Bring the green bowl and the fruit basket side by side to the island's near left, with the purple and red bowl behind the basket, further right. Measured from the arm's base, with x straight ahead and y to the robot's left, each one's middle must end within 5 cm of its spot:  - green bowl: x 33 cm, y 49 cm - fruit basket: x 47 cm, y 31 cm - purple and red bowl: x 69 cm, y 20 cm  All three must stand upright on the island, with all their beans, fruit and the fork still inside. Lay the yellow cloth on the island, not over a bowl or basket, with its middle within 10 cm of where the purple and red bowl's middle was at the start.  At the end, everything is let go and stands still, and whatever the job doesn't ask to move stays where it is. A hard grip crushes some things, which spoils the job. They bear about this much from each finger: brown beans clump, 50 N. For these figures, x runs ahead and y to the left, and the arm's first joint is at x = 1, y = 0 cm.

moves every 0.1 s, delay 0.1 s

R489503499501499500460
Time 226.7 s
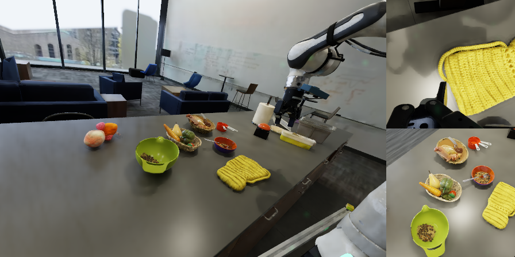C525 R617552407496596471406487469088e631444317

R478506499501499500460
R458512498503498501460
R441516497504497501465
R426520495505497502481
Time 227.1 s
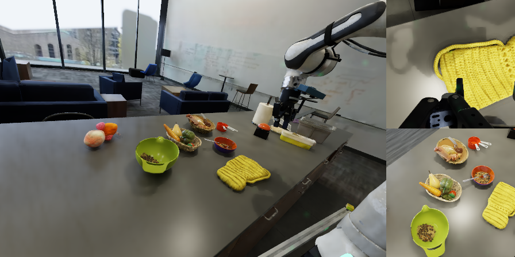C525 R611553407497596472407487466052e630444318

R418522494505497502489
R415524494505497503500
R415524495505497503500
R416524495505497503500
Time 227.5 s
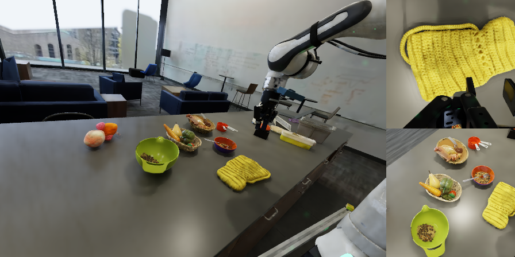C525 R588559406498597477409488460036e626444320

R416524496505498503500
R415523497505498503500
R414522499505498503500
R413521500504497503500
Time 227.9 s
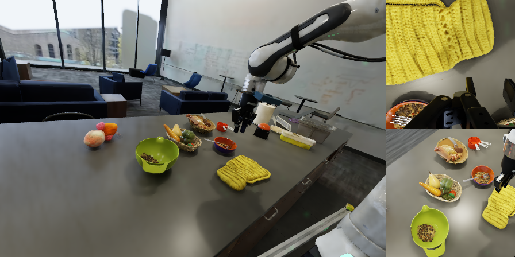C525 R564567403497599483412489454036e619446324

R411521501504497503500
R410522501504497503500
R410523502504497503500
R411523502504497502500
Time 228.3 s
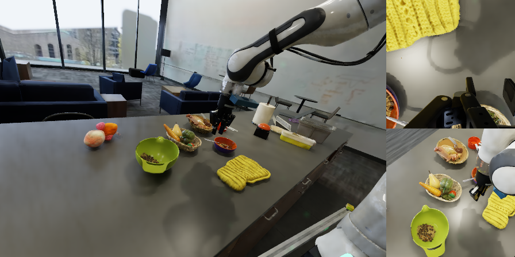C525 R539573401495599488414490449036e610450331

R413523503505497502500
R420521504505497501500
R427519505505497501500
R442515506504499500500
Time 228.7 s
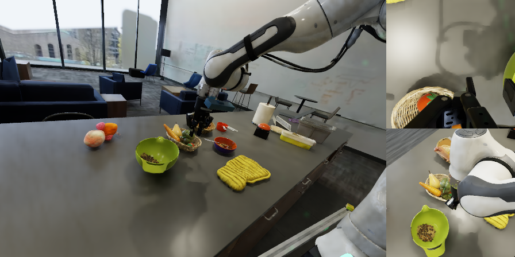C525 R515580400493599492417490445036e599457338

R454511507503500500500
R470505508
R483501508
R491498507
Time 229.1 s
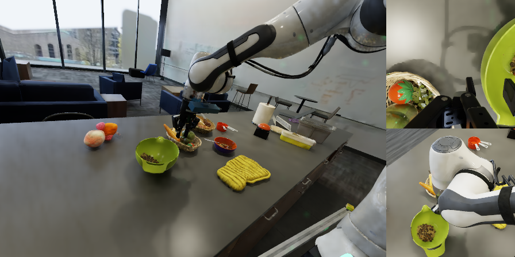C525 R503584400493600494418491443036e591462342

R495496505
R496496504
R497497504
R497498503
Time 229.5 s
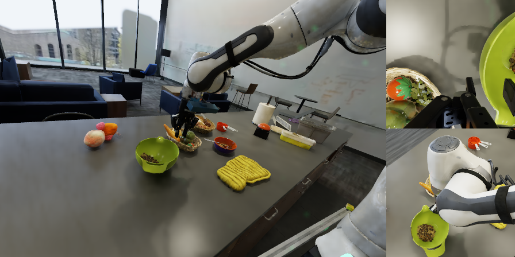C525 R502584401493600495418491444036e591463342

R498499501
hold
hold
hold
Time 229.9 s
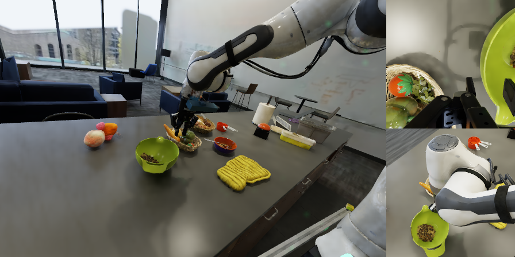C525 R501583402493600495417492444036e590463342

hold
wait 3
R496507497
R491515495
R488528494
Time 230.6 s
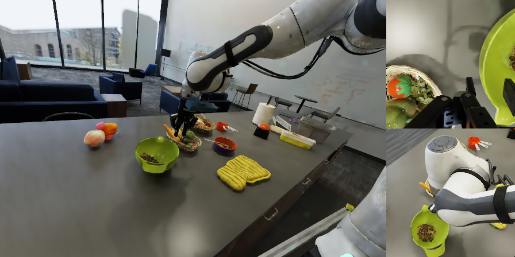C525 R501584401494600495417492444036e590464343

R485538494
R487543498
R489544500
R492535503
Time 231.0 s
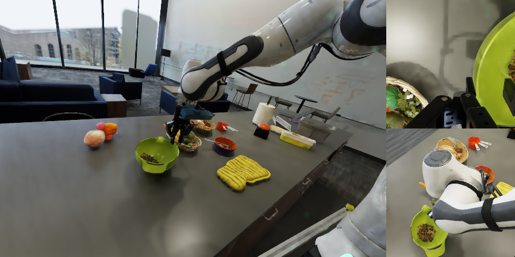C525 R498594398495600494418492444036e586468345

R494525504
R495513505
R496504504
R497499504502500502500
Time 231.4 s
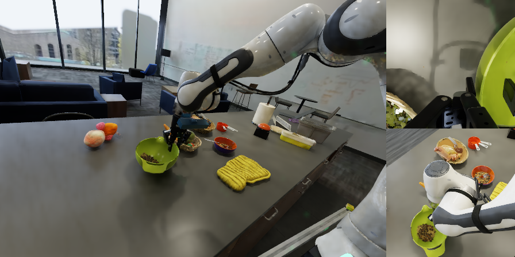C525 R497602398495600493417492444036e583473347

R498498503
R498499503
R499499503
R500499502
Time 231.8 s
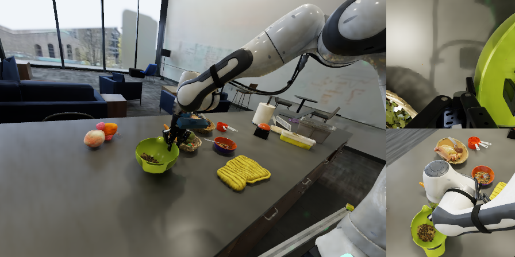C525 R496602399494600494418492444036e583473347

hold
R503500500
R503501499
R504501499
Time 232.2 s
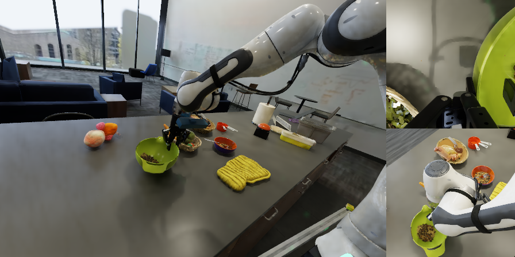C525 R496602399493600495418491444036e583473347

R503500499
R503499499
R502498500
R501498500
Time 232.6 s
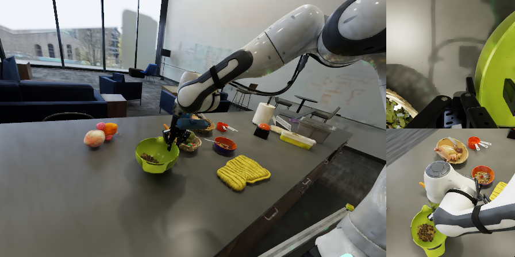C525 R496603399493600495417492444036e583473347

R501498500
R501498499
R501498499
R501498499
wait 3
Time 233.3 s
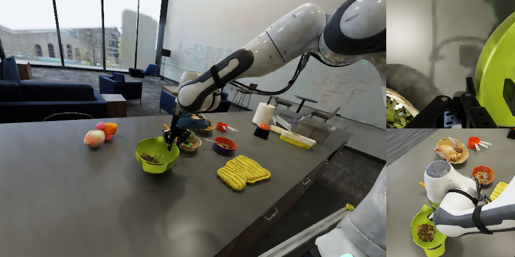C525 R497602399493600495418492444036e583472347

hold
hold
R500500500500500500464
R499500500500500500464
R499500500500500500465
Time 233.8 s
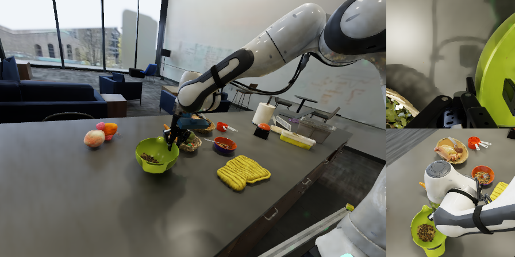C525 R497602399493600495418492444028e583472347

R499500500500500500481
R499500499500500500495
R498499500500500501495
R498494501
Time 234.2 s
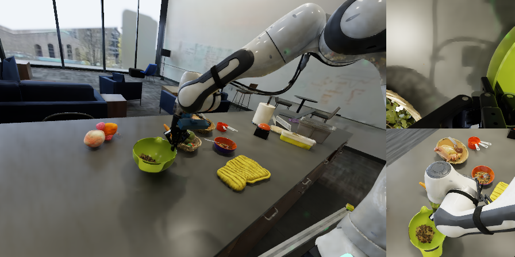C525 R497602398494600495418492444005e583472347

R498490502
R499482502
R499475502
R500472501
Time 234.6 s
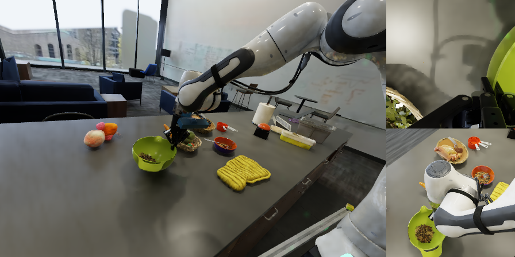C525 R496601399493600496418492444005e583471346

R502471499
R503478498
R503486497
R504493497
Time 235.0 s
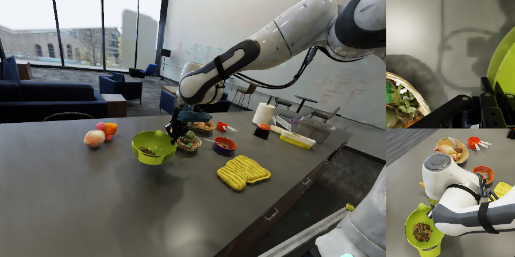C525 R496594400492600497418492443005e585469345

R504497497
R503498497
R502497498
R501497499
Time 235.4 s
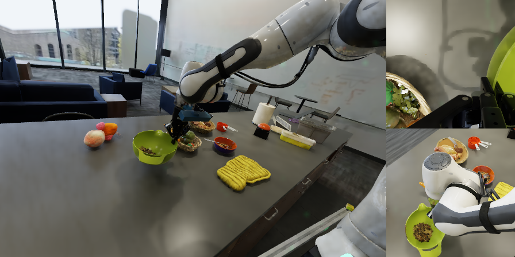C525 R496593399493600496418492443005e585468344

R500497499
R499497499
R499498499
R498500498
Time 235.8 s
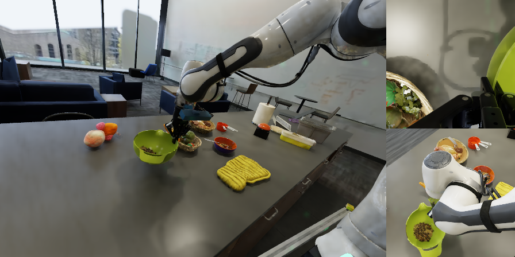C525 R497593399493600496418492444005e586468344

R498500498
R499501498
hold
hold
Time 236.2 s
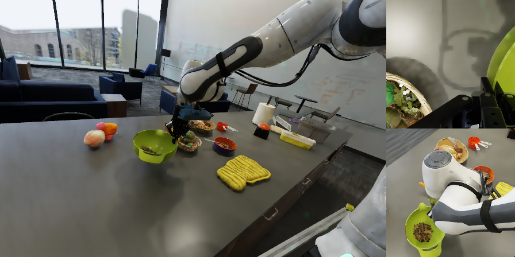C525 R497592399493600495418492444005e586468344

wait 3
R498501492500496500496
R497501483500492500496
R495501468500486500496
R495501458500481500496
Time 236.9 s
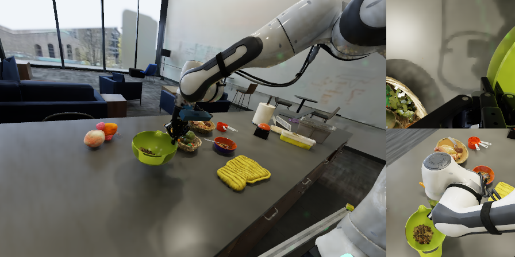C525 R496593396493600494420491441005e586468344

R495500445501475500496
R495499436502471500496
R495499430503469500496
R495500428504467500496
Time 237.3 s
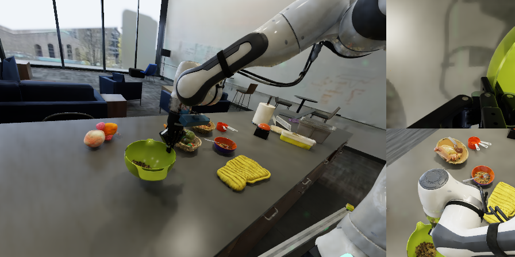C525 R493594379494599489436488424005e586466341

R496502432505467501496
R496504437505468501496
R497512452504476501496
R497519465504483501496
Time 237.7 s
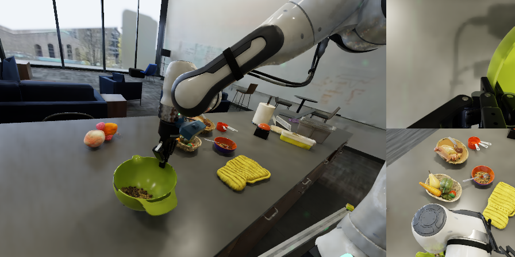C525 R491594355498599488462488408005e585463335

R498523483504490501496
R497525495504494501496
R496520502503497501496
R494515506503498502496
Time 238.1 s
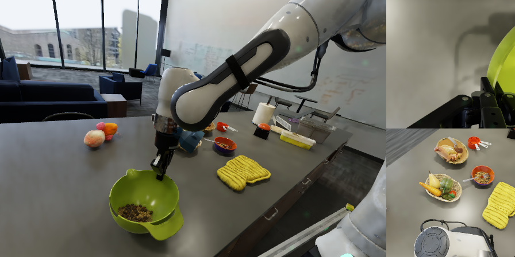C525 R492599347499599489471489405005e584463333

R494510507503498502496
R494507507503498501496
R495505507503498501496
R495505507503498501496
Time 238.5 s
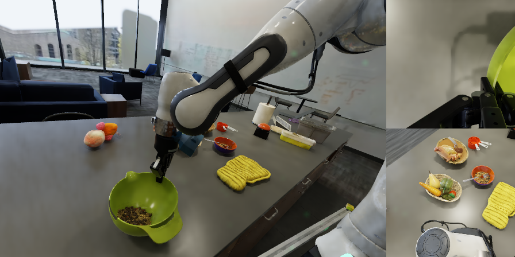C525 R491601347499599489471489405005e583464334

R495505506503498501496
R496505504
R496504501
R496502500
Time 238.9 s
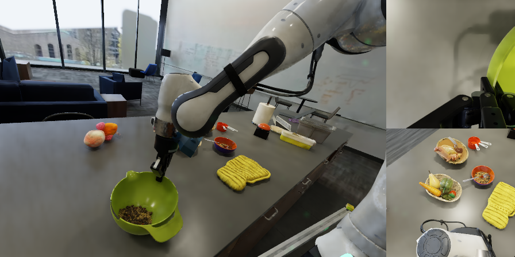C525 R491602349498600491474491404005e583465334

R496500500
R497498501
R498498501
hold
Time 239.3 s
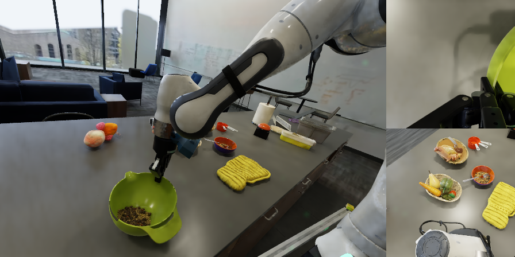C525 R490602349497600492474491404005e582465334

hold
hold
R502500499
R502500499
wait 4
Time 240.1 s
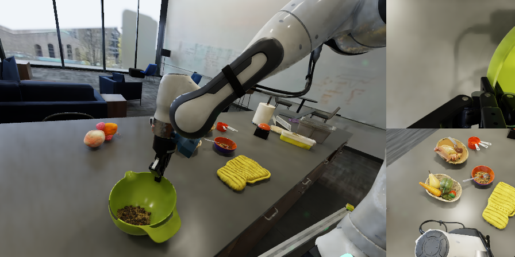C525 R490602349498600492474491404005e582465334

hold
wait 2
R500499500500500500532
R500499500500500500532
R500499500500500500532
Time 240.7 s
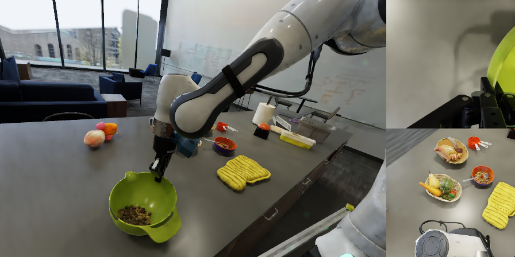C525 R490602349498600492473491404012e582465334

R501499500500500500519
R502490500500500500506
R502480501
R504462506502500499500
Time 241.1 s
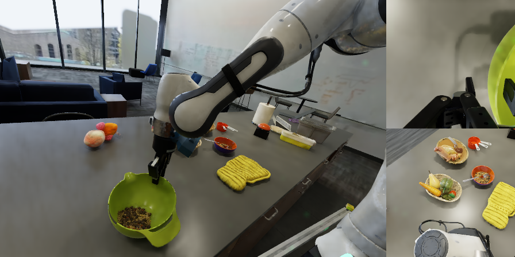C525 R490601349498600492473492404037e582465333

R505446510504500499500
R511447530510500497500
R517454548516500496500
R523473566520500495500
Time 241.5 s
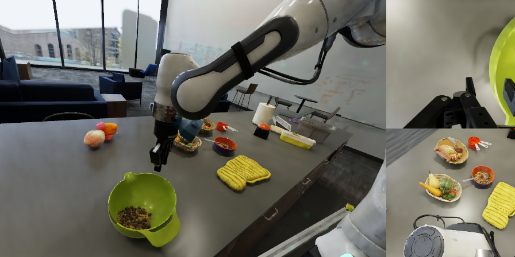C525 R490588354500600498474498404037e586460331

R524489574521500495500
R524501576521500495500
R522506575520500494500
R519512573520499495500
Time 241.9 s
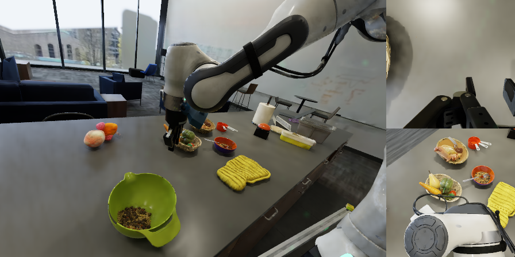C525 R498582377506598521474522406037e590458330

R516518572520499495500
R511525565518499496500
R507529559516498497500
R503529545511498498500
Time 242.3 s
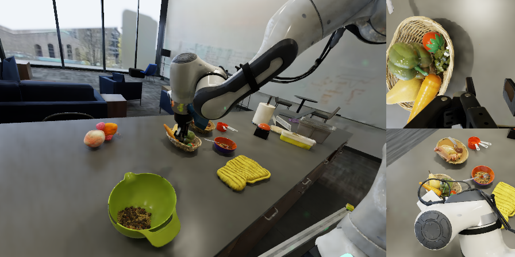C525 R506584399513590542476544413037e588460332

R500526535508498499500
R496518520504498500500
R494512510
R493507503
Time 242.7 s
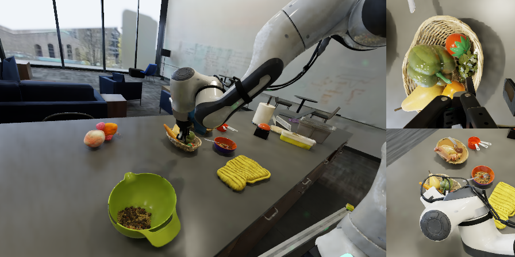C525 R509590410515586549477552417037e584464335

R493506500
R495506500
R496507500
R497507500
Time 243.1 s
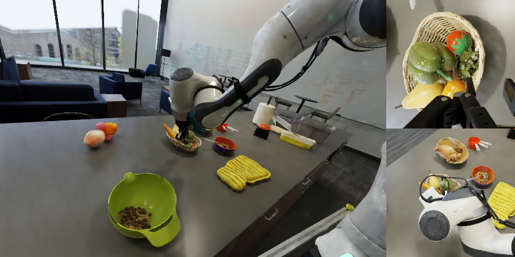C525 R507590410514585550477552418037e583465335

R498506500
R499504500
hold
hold
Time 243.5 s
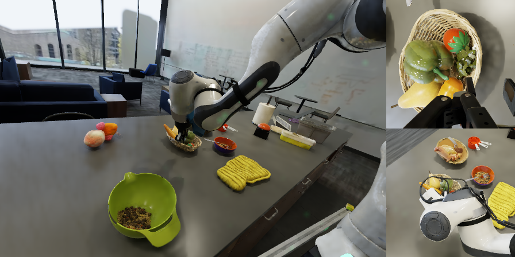C525 R507592410513586550478551417037e582466335

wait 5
R502507501
R503515501500499499500
R505526504500498499500
R505536506
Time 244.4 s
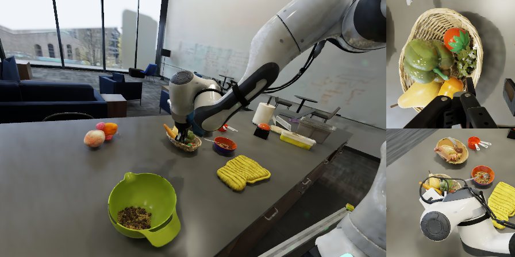C525 R507593411513585550479552417037e582466336

R506541510499498500500
R506543513
R504538516
R502532517
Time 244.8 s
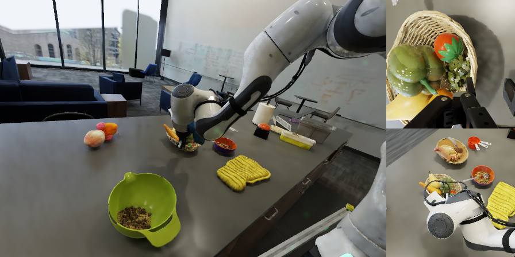C525 R509603413513586550482552416037e578471338

R499524515
R499518512
R498512508
R498507505
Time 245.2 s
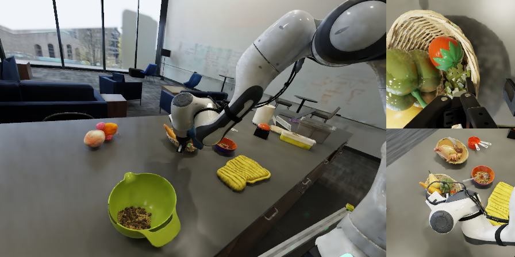C525 R510610417513586550482552416037e575476341

R499503503
R499502502
R500502501
R500502501
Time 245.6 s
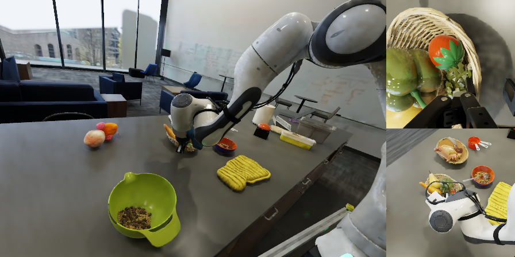C525 R510611417513586550482552416037e575477342

R500503501
R500502500
R499502499
R499501498
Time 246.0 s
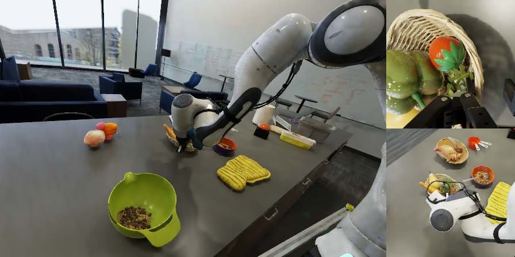C525 R510612418512586550481551416037e575477342

R499500498
hold
hold
hold
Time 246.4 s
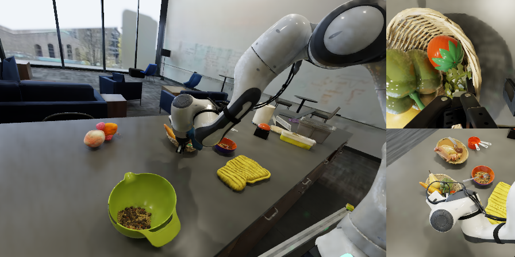C525 R510612418512586550481551416037e575477342

hold
R501499500500500500464
R501499500500500500464
R501499500500500500465
R501499499500500500481
